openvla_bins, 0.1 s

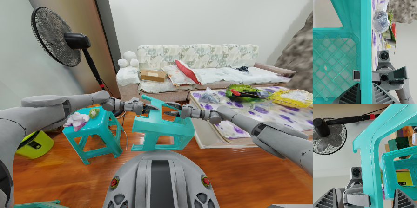R 72 31 671, -96 -17 21, -3 84 54, 83. L 9 48 666, 96 15 22, 25 -76 -60, 13. Base. Camera 982, 0 -79 -62

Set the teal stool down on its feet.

121 129 131 128 128 128 179 128 128 128 128 128 128 0 128 128 128
